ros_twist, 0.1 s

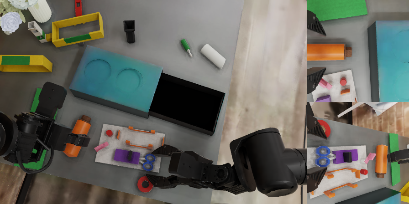R 294 68 39, 24 65 -72, 93 -36 -1, 57. L 400 283 75, 19 -9 -98, -47 -88 0, 64. Camera 197 81 901, 31 -4 -95, -12 -99 0

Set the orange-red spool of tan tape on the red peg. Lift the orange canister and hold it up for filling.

right_twist: {linear: {x: -0.065, y: 0.003, z: 0.031}, angular: {x: -0.29, y: 0.04, z: 1.07}}
right_gripper: {position: 0.066}
left_twist: {linear: {x: 0.000, y: 0.000, z: 0.000}, angular: {x: 0.00, y: 0.00, z: 0.00}}
left_gripper: {position: 0.065}
